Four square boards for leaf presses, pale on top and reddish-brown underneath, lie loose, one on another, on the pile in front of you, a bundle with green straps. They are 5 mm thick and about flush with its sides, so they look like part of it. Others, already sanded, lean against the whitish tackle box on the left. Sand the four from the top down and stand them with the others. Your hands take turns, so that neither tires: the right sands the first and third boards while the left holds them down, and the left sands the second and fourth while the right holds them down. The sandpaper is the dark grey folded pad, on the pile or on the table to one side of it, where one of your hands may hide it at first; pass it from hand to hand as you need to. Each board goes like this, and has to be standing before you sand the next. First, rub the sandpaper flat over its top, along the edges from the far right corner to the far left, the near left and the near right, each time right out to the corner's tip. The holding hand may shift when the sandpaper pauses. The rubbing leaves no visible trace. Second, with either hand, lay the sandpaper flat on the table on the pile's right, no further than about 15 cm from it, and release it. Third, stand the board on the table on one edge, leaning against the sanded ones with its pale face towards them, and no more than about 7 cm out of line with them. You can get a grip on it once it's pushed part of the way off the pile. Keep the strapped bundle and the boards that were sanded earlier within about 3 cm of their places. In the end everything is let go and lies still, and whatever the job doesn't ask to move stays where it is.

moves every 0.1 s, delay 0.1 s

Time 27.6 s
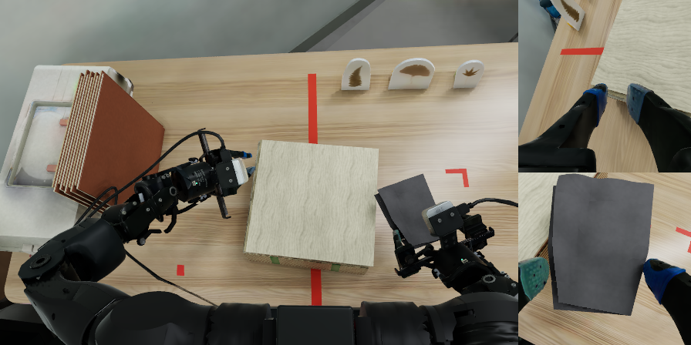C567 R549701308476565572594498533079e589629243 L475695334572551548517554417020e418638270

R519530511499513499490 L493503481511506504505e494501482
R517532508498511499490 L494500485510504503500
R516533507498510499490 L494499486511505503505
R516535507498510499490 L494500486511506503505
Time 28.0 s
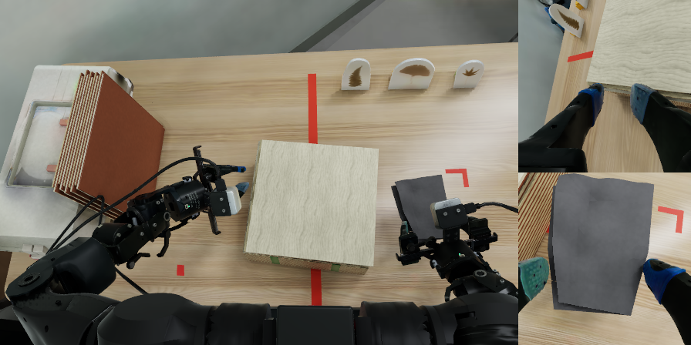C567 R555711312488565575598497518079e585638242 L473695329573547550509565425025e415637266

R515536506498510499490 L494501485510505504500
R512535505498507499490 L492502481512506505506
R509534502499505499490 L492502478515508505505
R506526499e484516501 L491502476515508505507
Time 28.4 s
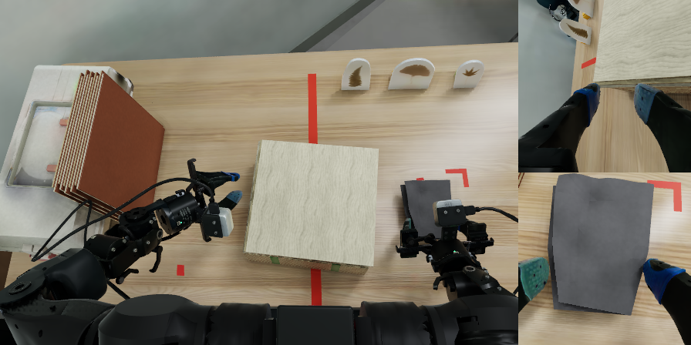C567 R560724315497566575600498506079e578647243 L470695324575541552500579438032e414636262

R503518497 L490502477515507505505
R503509498499500500517 L490505478515507506508
R502504498499500499517 L491507479515507506506
R502488497498500499513 L494512484513507505500e504510491
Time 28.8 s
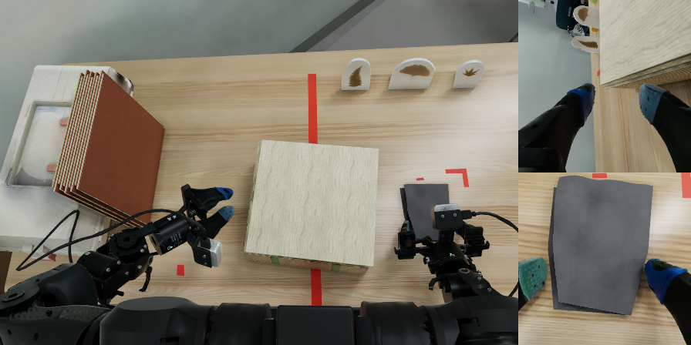C567 R560729316498566576600497505093e575650243 L466695316578532554488592462042e413636259

R500474497 L496517490510505504500e508516492
R500464498 L498516495510503503500
R497478497 L498510496506502502500
R491480496499498502492 L499514497506503503500
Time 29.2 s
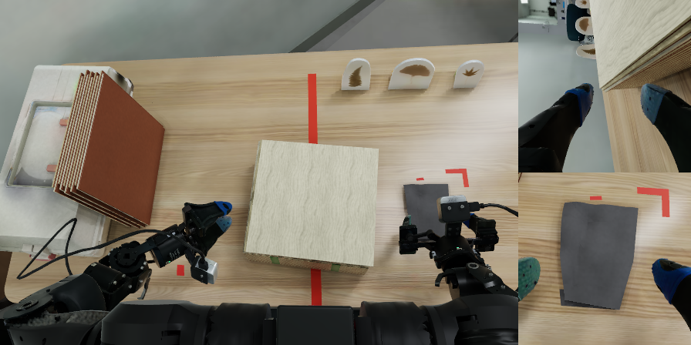C567 R561719316499566575600496505094e580645242 L465701313580530553482595474043e415640257

R486476495498498502492 L501520499510505503500
R485470498499498502495 L502524498510505503500e527535488
R480472498499498503490 L498515500505501502500
R478473498499497504490e504493495 L495506500
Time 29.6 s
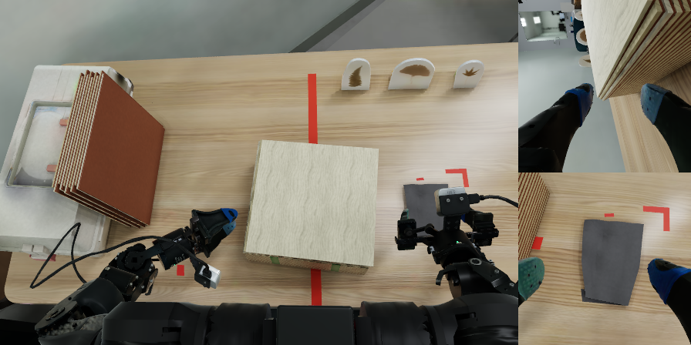C567 R555707316495567574600499507082e584640241 L467708313582526551478597487043e422649256

R480478498499497504494e501496494 L497501499
R476489498499497503478
R470498498499496503478 Le504504493
R468500499499496505489 Le505505491
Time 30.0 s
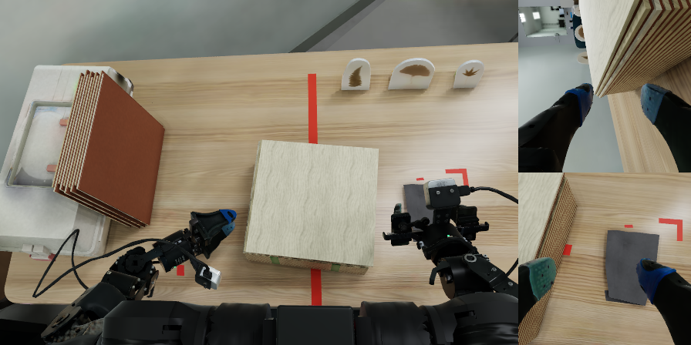C567 R546701316489567574599504511057e583640240 L465708313582527551476596487043e423650254

R474501499499497504477
R479503499499497503478 L501501498
R482504499499497502489e489512496
R486504499e489511495
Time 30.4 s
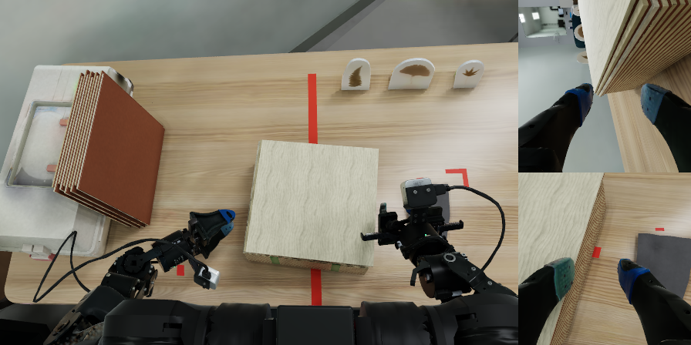C567 R536701317482566573598509516035e580645241 L465708313581526552477596487043e424651253

R491504498499499501500 Le506506493
R493506496 Le507507492
R493506497498499501500
R492506498
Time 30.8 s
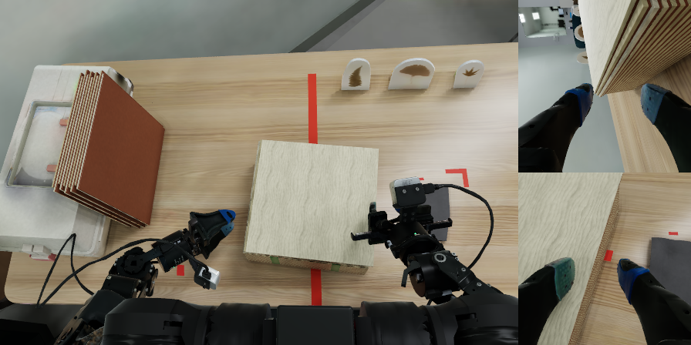C567 R533701317481566573598511516035e577648240 L465708313581526552477596487043e425653251

R493505499
R493504498499499500500e492506495
R497504497e494504494
R501504497 Le505504495
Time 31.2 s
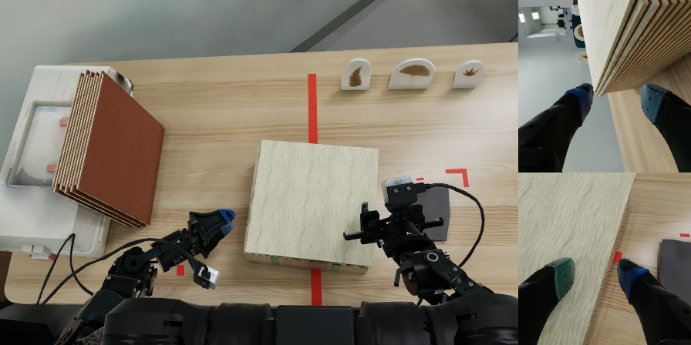C567 R530701318479565573598512517035e576649240 L465708313581527552477596487043e426653251

R502505496 Le505504496
R502505497
R502505497
R501503497
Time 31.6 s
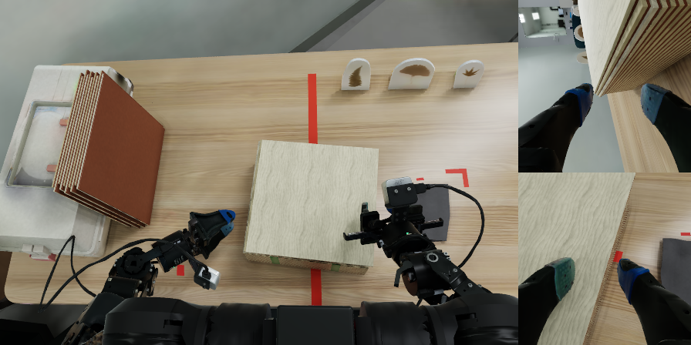C567 R530702317479566572598512517035e575650240 L465708313581527552477596487043e427654250

R500502498
hold
hold
hold
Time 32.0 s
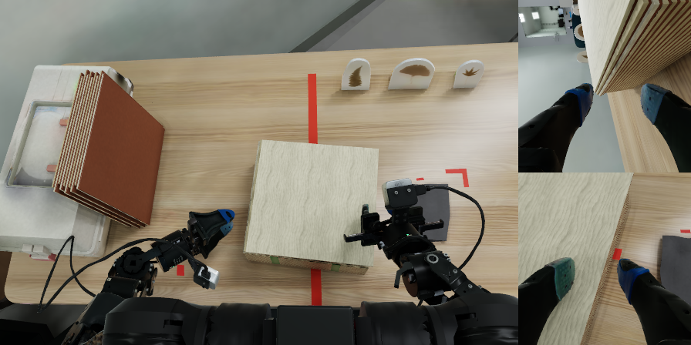C567 R530702317479566572598512517035e575650240 L465708313581527552477596487043e427654250

hold
R501508499
R502517498
R501517498
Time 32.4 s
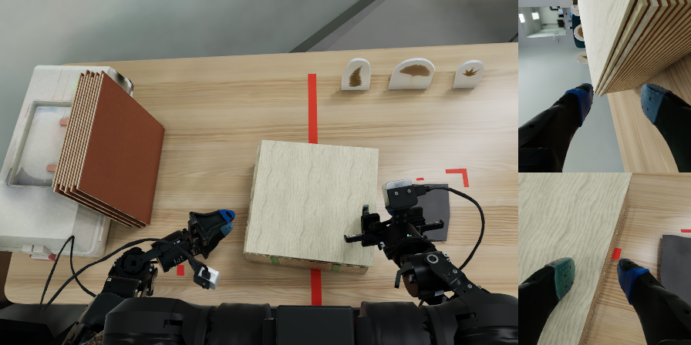C567 R531705317480566572598511517035e574650240 L465708313581527552477596487043e427654250

R499513498
R487505501
R478505501
R470505500
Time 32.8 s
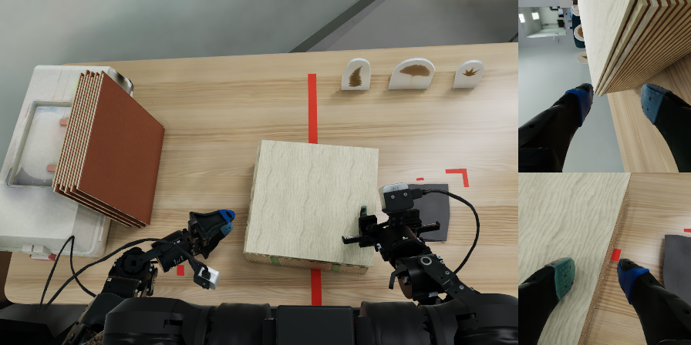C567 R528707318481564574598510517035e571653240 L465708313581527552477596487043e427654250

R468505499497499501500
R476505497497498502500e482511498
R479505497497498502500e482510496
R482505497
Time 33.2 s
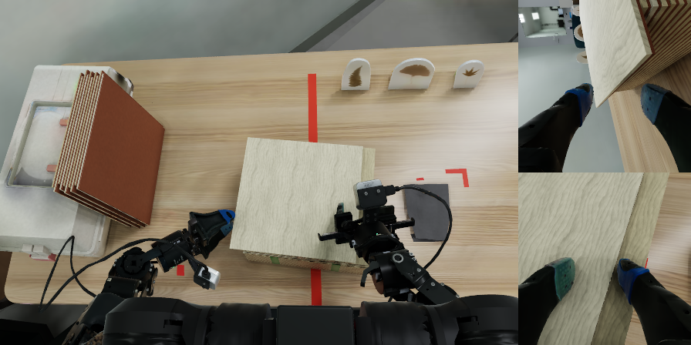C567 R519707319480564574598510518035e565658242 L465708313581527552477596487043e427654250

R480504498
R485505497
R493494495
R500482495e500498491
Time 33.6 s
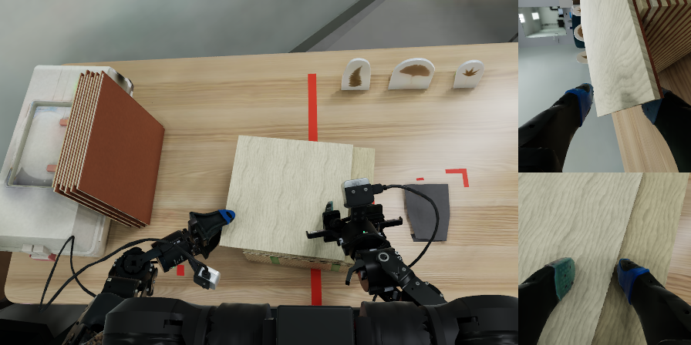C567 R515707319480566572598511517035e561659241 L465708313581527552477596487043e427654250

R500484497e498499491
R500491502
R499498500
R499498500
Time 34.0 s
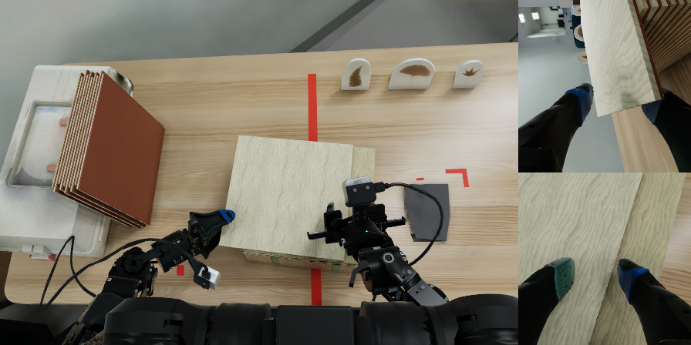C567 R515704318479567571598511518035e561659240 L465708313581527552477596487043e427654250

R499497501
R499497501
R499498501
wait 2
R515497500501501498515 L501500502
